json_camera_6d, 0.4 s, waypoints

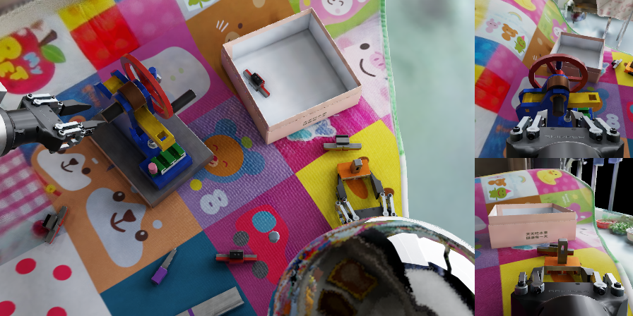R 213 33 1185, -15 -77 62, 99 -14 6, 55. L -224 -66 1008, 53 -17 83, 67 68 -29, 36. Camera 1113, 0 -39 -92
{"right": {"position": [0.213, 0.033, 1.185], "rotation": [-0.040, -0.618, -0.785, 0.988, -0.141, 0.060], "gripper": 0.055}, "left": {"position": [-0.224, -0.066, 1.008], "rotation": [0.517, -0.712, -0.475, 0.671, 0.682, -0.292], "gripper": 0.036}}

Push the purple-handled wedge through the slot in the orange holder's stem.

{"right": {"position": [0.215, 0.035, 1.183], "rotation": [-0.041, -0.615, -0.788, 0.989, -0.138, 0.056], "gripper": 0.072}, "left": {"position": [-0.223, -0.066, 1.008], "rotation": [0.516, -0.712, -0.477, 0.671, 0.682, -0.291], "gripper": 0.037}}
